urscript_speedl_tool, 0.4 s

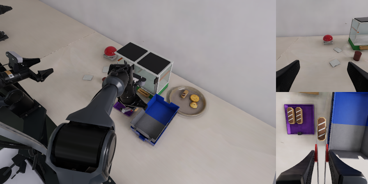R -30 543 358, 9 99 12, 83 -1 -55, 27. L -463 501 567, 56 25 79, 79 9 -60, 100. Camera 698, 0 78 63, 100 0 0

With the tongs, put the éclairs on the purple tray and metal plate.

speedl(in_tool([0.033, -0.060, 0.076, 0.00, 0.00, 0.00]), a=5) # right
rq_move(194) # right
speedl(in_tool([0.000, 0.000, 0.000, 0.00, 0.00, 0.00]), a=5) # left
rq_move(0) # left
